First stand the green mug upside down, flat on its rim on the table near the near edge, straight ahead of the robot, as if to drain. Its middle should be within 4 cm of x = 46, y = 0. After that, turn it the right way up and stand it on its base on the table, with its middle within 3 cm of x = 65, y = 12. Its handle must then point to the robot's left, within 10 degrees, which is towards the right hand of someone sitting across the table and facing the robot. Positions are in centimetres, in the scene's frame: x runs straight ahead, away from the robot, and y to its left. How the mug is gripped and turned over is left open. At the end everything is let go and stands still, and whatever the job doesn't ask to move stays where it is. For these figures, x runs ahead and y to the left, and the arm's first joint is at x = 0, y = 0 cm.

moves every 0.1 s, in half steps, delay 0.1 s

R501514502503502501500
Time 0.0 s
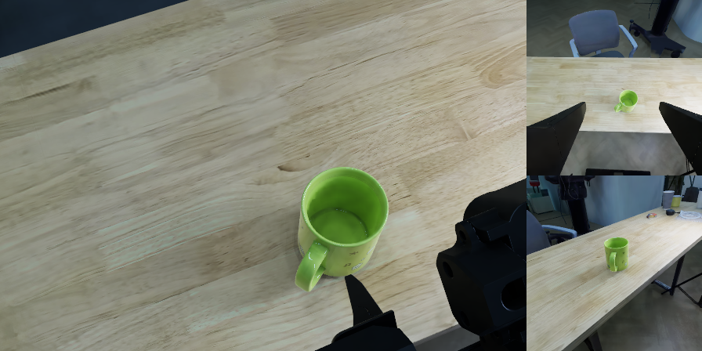C563 R522586284469564571592501539087

R501528504
R502556512505506502500
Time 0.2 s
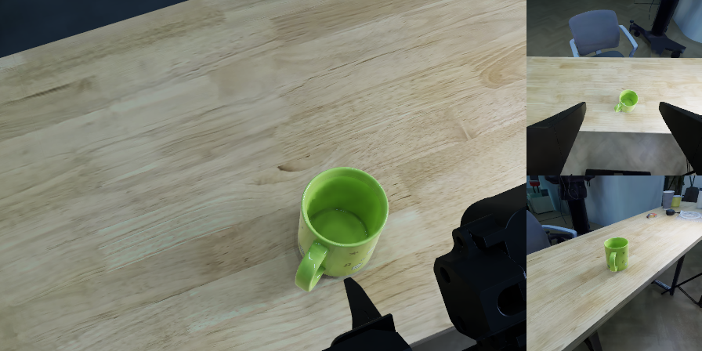C563 R522588284469563571592501539086

R506576515508510504500
R508604521510512503500
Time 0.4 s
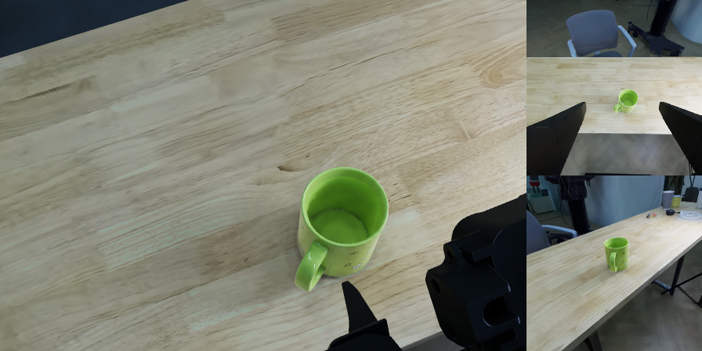C563 R522594286470562573593501537086

R508616522512514504500
R509630524512514504500
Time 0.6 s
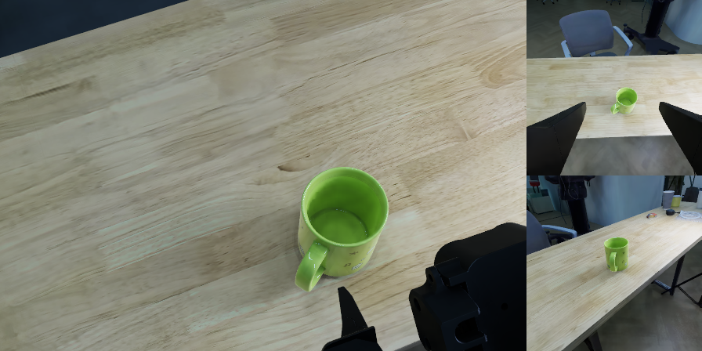C563 R523604288473558576594501533086

R510636526515516505500
R508640527515516505500
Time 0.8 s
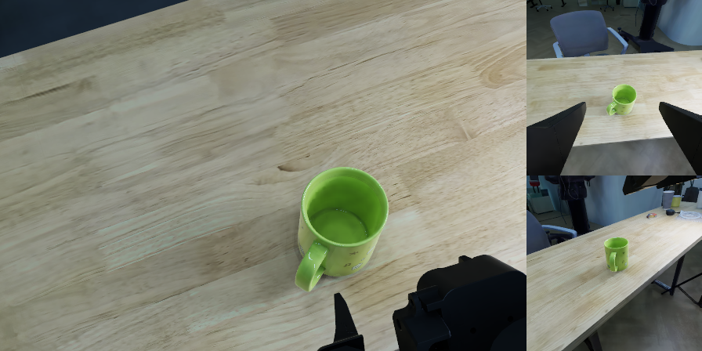C563 R524617290476554580596500528086

R510642526516518503500
R510632526516516503500
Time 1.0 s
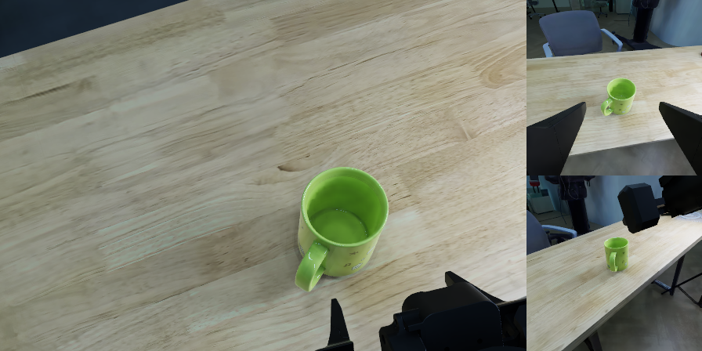C563 R525632293480550584597500522086

R509624524514514503500
R508604521511512502500
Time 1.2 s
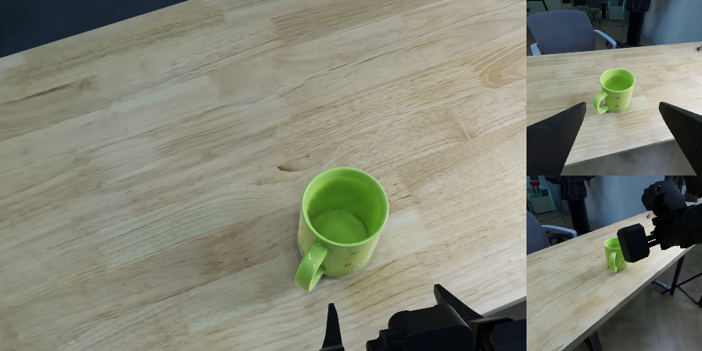C563 R526645296485545588599500517086

R506592517511512500500
R504564511509508501500
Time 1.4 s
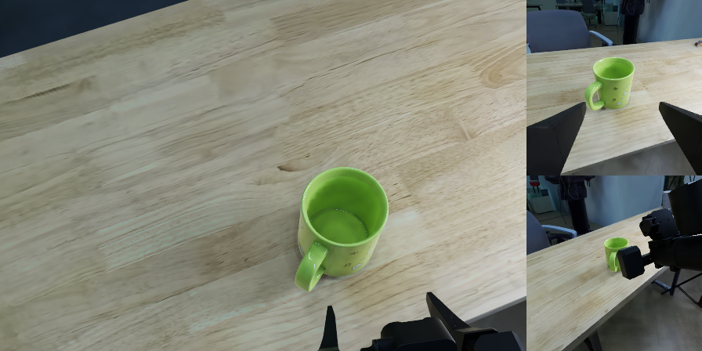C563 R527656298488541590599500513086

R503542507504504500500
R501518504
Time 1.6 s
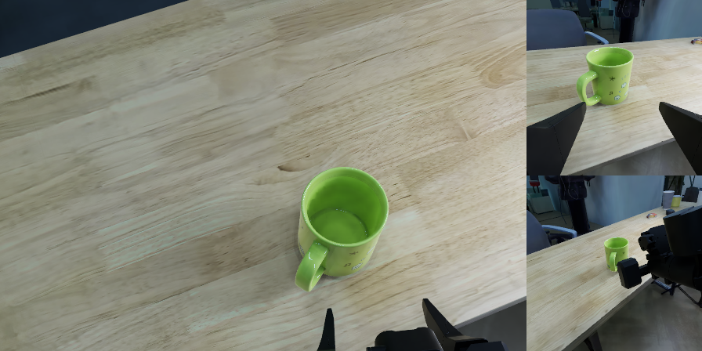C563 R527662299491539592599499510086

R499506503
hold
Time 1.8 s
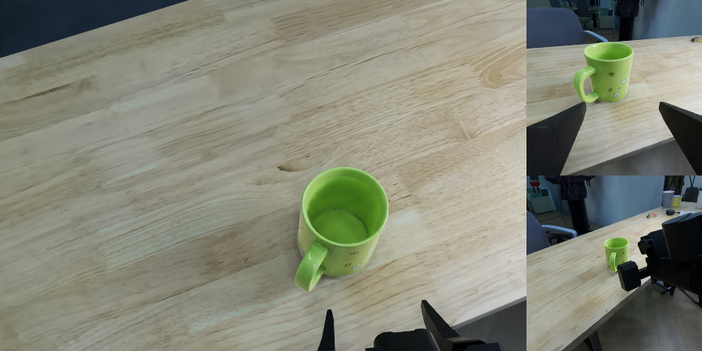C563 R528663299491539592599499510086

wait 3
R499504509503500501500
R501508521
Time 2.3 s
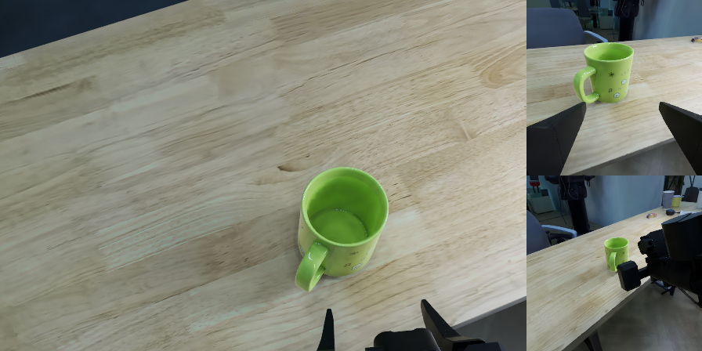C563 R527663299491538592600499510086

R501512536504502500500
R500516547506502500500
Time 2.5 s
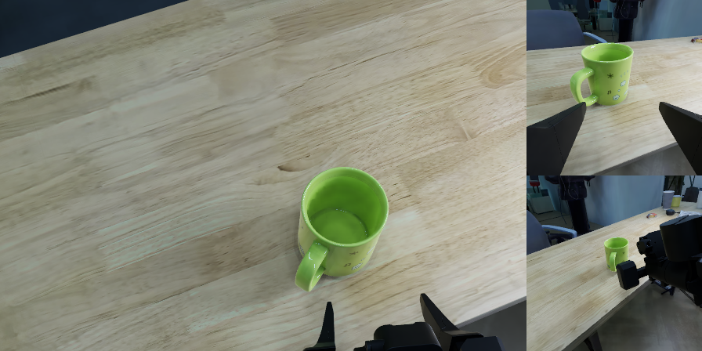C563 R528664302491537592600500509086

R500514545506500500500
R498510539506500500500
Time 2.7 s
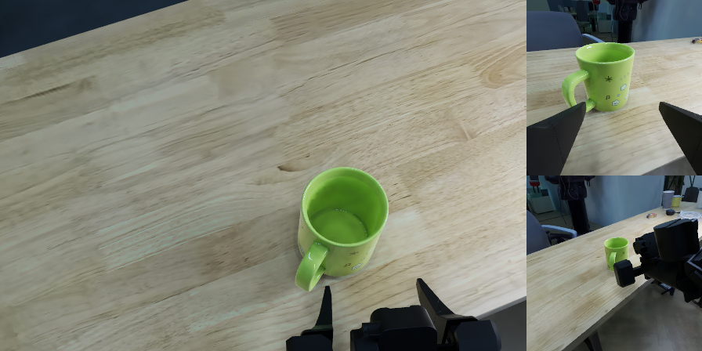C563 R528666307492535593600500509086

R492506524
R488502513
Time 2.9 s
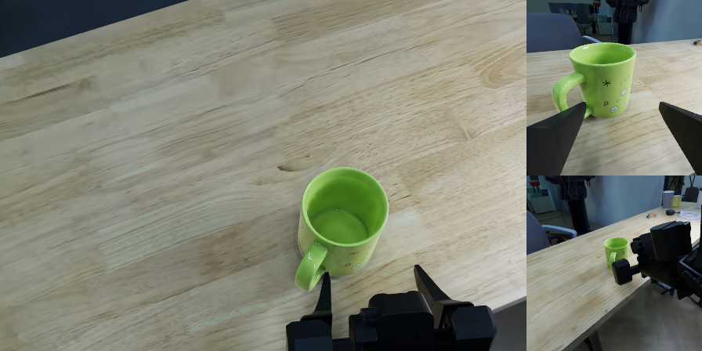C563 R527667310492534594600500509086

R483500506503500501500
R483502506
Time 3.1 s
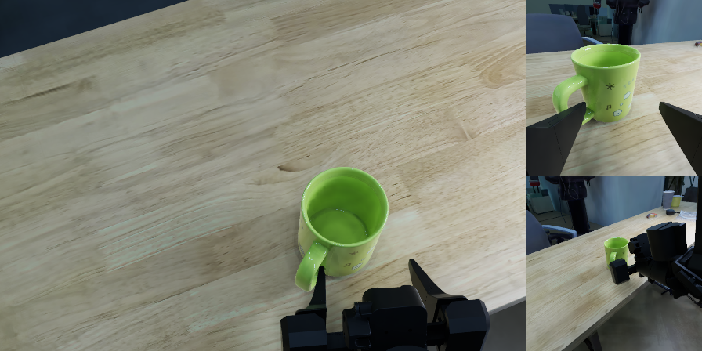C563 R526667311492533594600500509086

R482502515504500500500
R481500522506500500500
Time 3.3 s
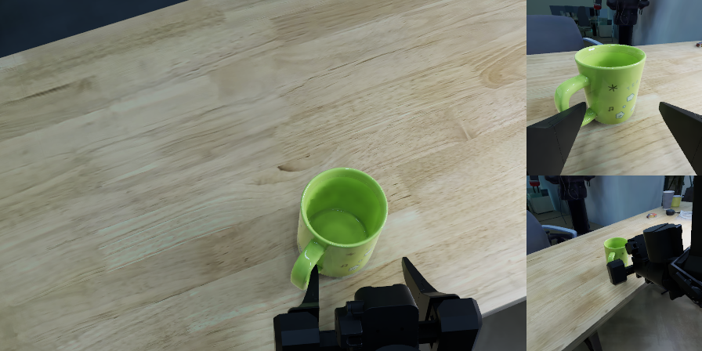C563 R524667312492532594600500509086

R481498529509500501500
R482498532509500501500
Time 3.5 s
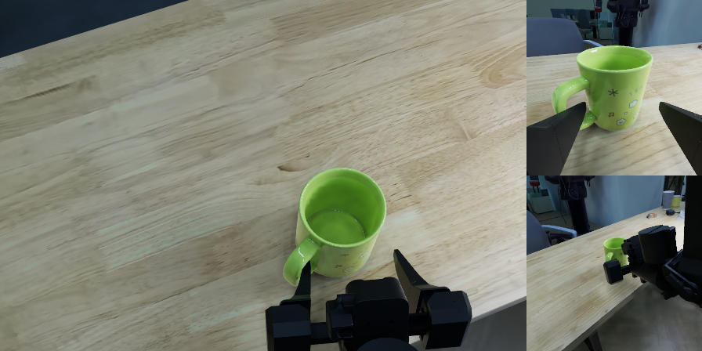C563 R522668314492530595600500509086

R485500527506500500500
R489500521506500500500
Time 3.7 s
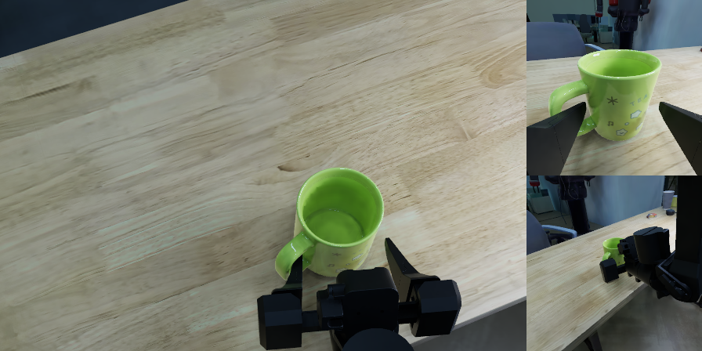C563 R521668318491527596600500509086

R495500510
hold
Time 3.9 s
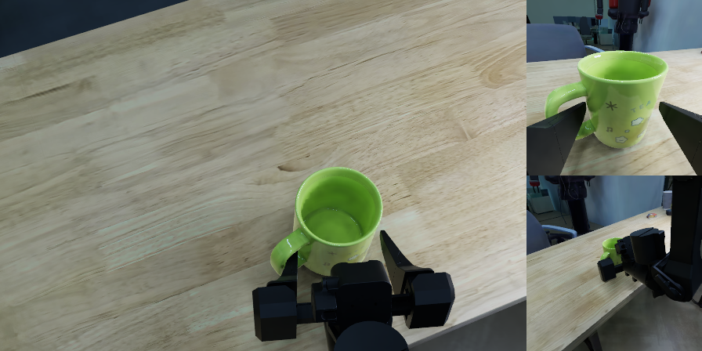C563 R520668319491525596600500509086

hold
hold
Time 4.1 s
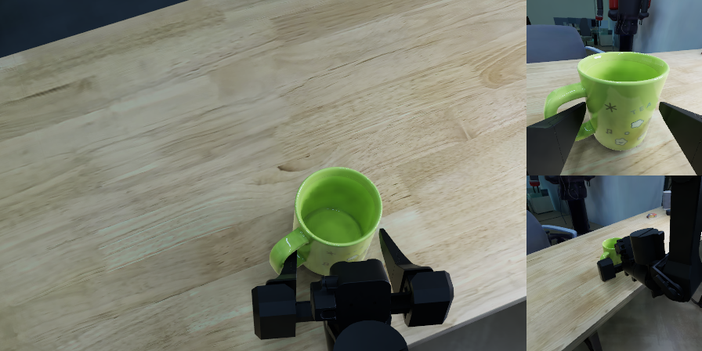C563 R520668320491525596600500509086

R499500498500492500500
R501500497500484500500
R505498496499470498500
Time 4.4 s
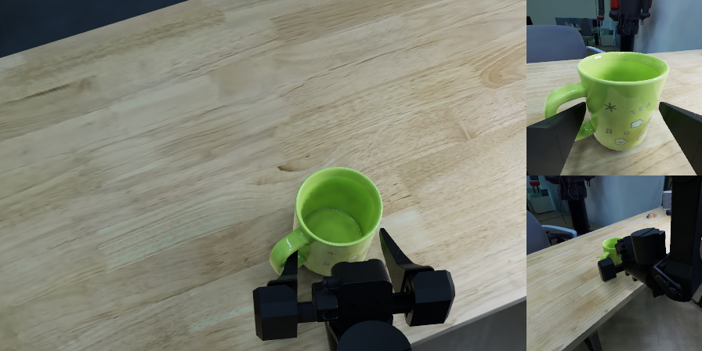C563 R520668319489525596599500512086

R505498496499460498500
R504496494500456500500
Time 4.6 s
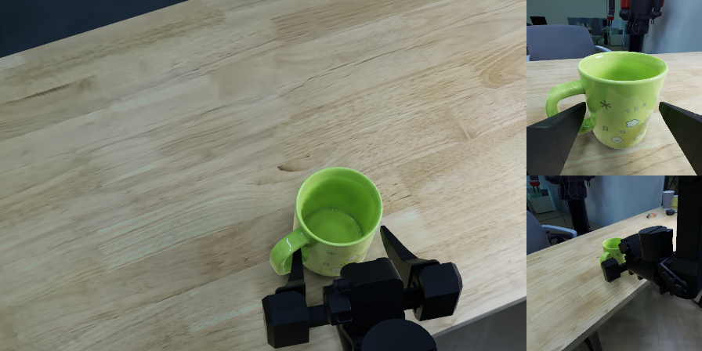C563 R520668319478525594597500523086

R502498495500454500500
R500498496500464500500
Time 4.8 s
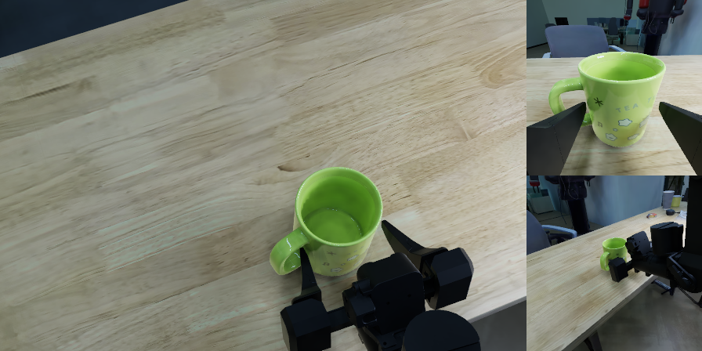C563 R521667319464525590593501537086

R499496496501474502500
R494498507503488501500
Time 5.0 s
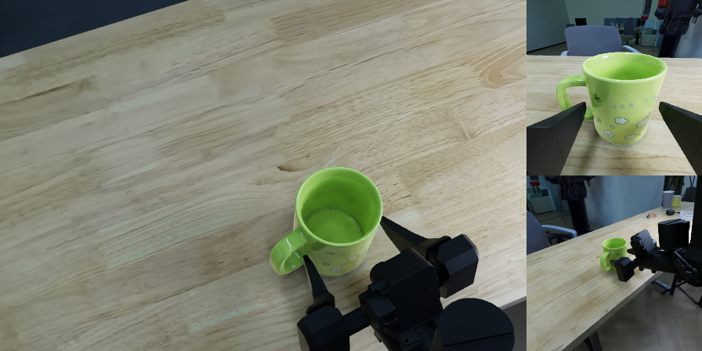C563 R521667318453525585588501548086

R492500514504496500500
R485504523505500502500
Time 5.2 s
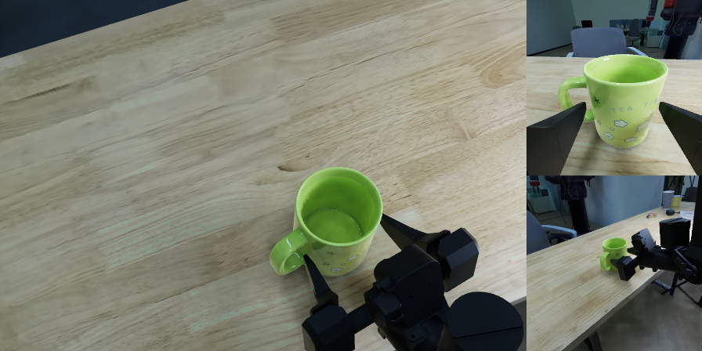C563 R521667319450524583586502551086

R481506530506500504500
R483504528506500504500
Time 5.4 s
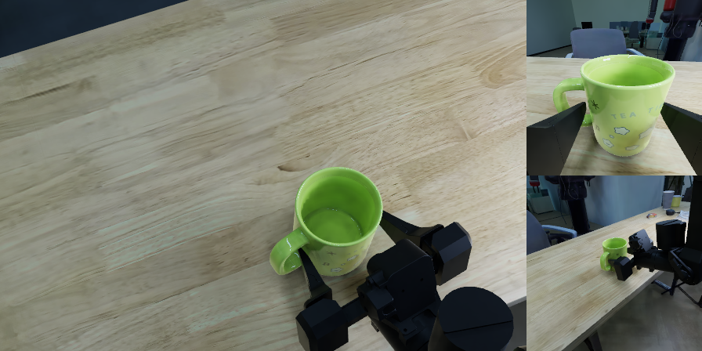C563 R519667321450522584586501551086

R487502522
R493500511503500501495
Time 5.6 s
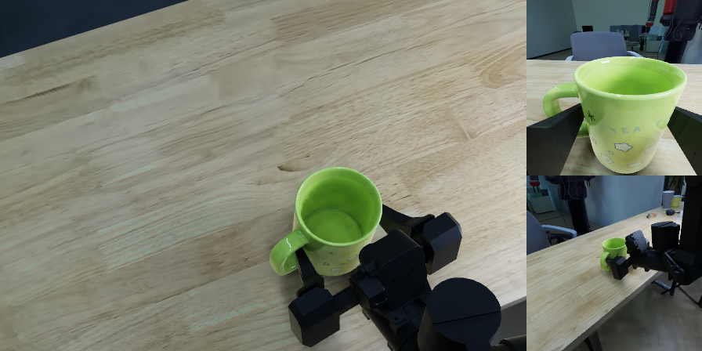C563 R517668324449520584586501551086

R497500503500500500495
R500500500500500500490
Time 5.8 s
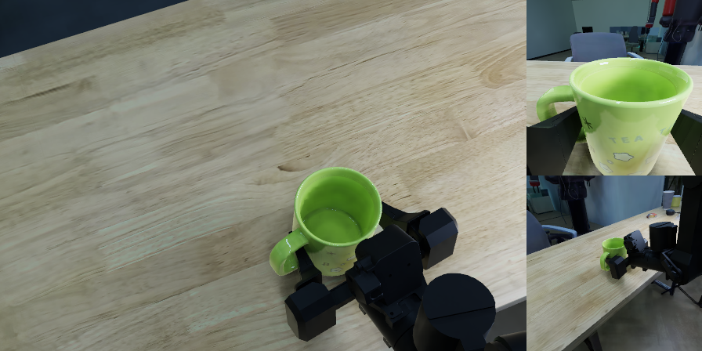C563 R517668325449519584586501551083

R500500500500500500495
R500500500500500500490
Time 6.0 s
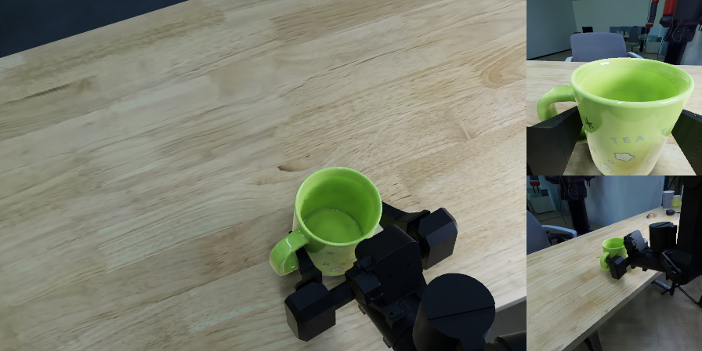C563 R517668325449519584586501551082

R500500500500500500490
R500500500500500500495
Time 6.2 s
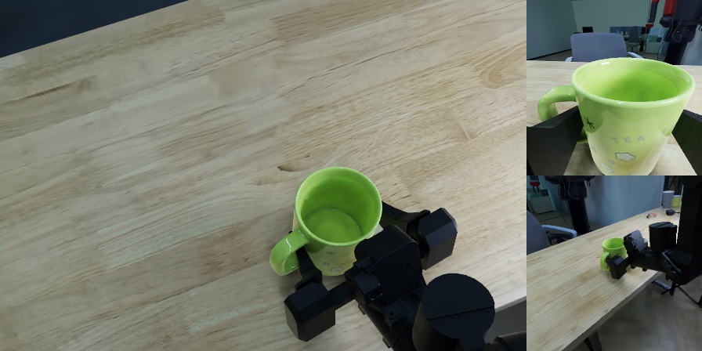C563 R517668325449519584586501551081

R502502499498500501490
R500500500500500500495
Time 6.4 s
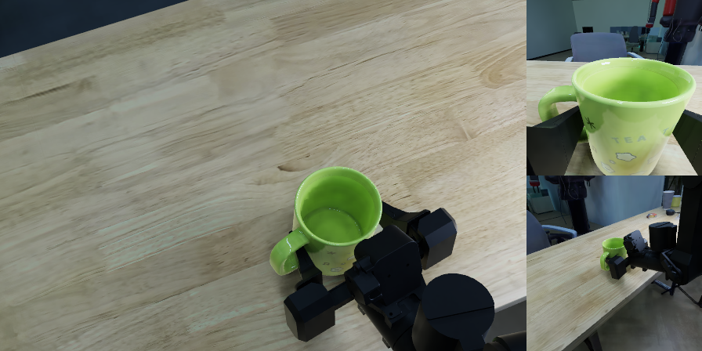C563 R517668325449519584586501552080

R500500500500500500495
R502502499500502500495
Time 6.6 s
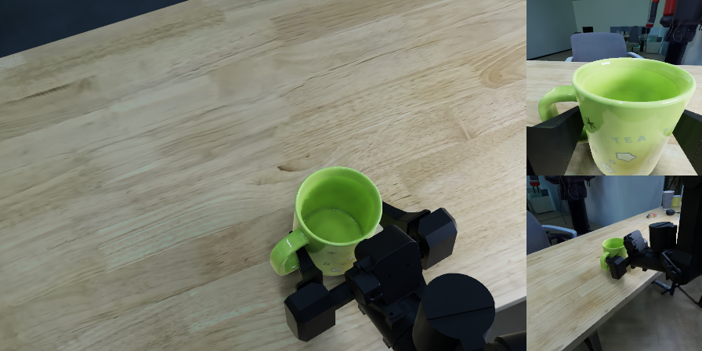C563 R517668325449519584586501552080

R499502498500500500505
hold
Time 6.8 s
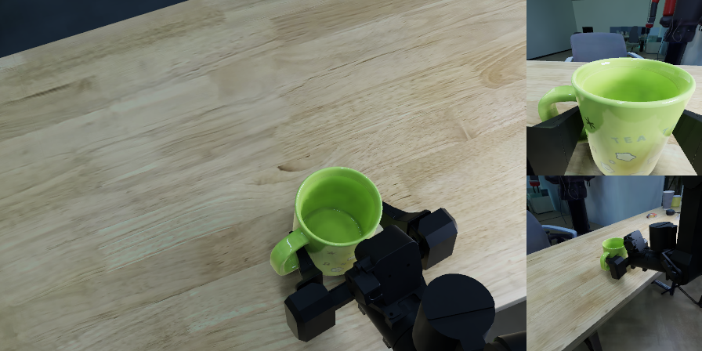C563 R517668325449519584586501551081

hold
hold
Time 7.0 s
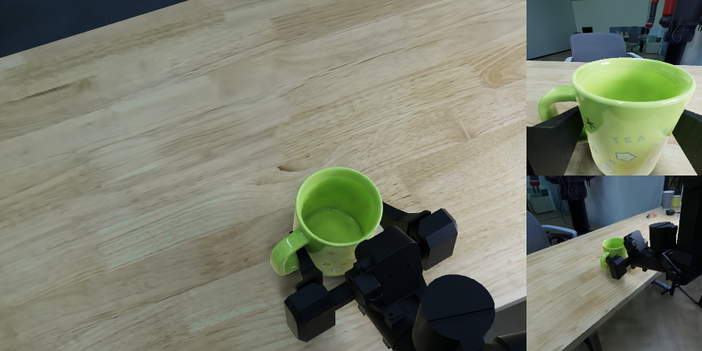C563 R517668325450519584586501551081

R500488500497502503500
R499478498493502509500
R497460499487504518500
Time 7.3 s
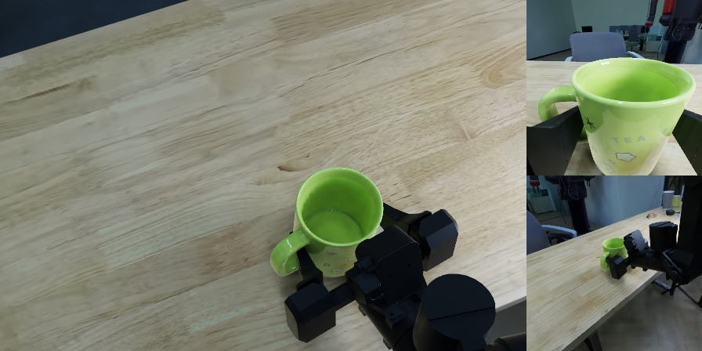C563 R517667325450520584586503551081

R495444498486506525500
R495438498481508530500
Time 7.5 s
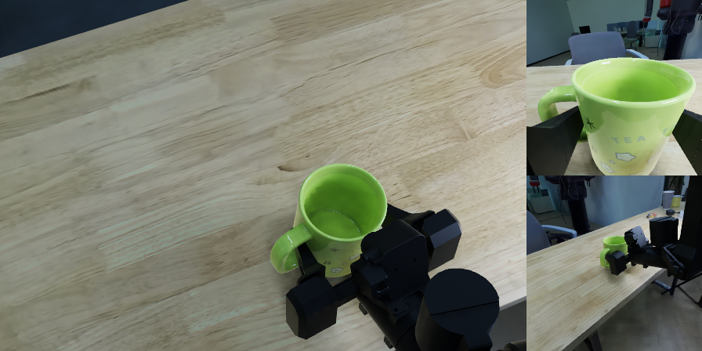C563 R517664324450522584587512549081

R494444496478508534500
R494456496473512542500
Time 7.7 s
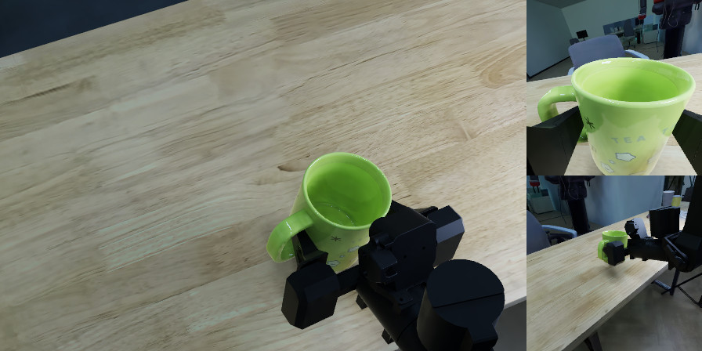C563 R516658324451522584586524544081

R492462495468514551500
R489464493461518566500
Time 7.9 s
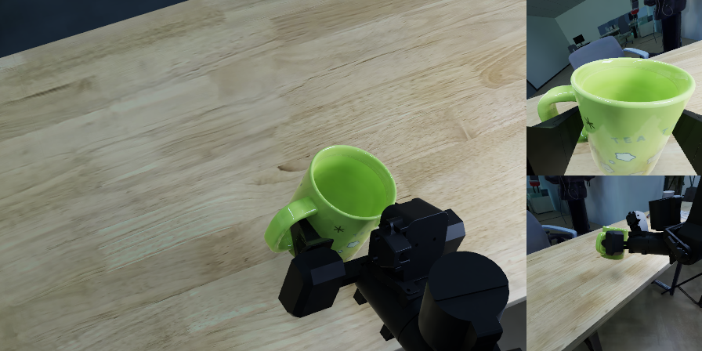C563 R516654323451523584583541537081

R491466493454520577500
R491472493449524585500
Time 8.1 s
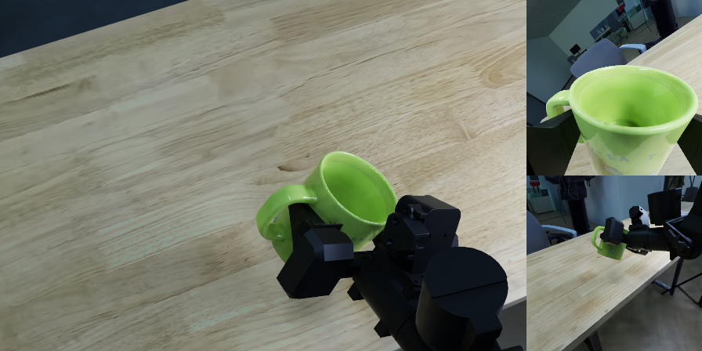C563 R515651323452525584573564523079

R491472493446526589505
R490480491446528589500
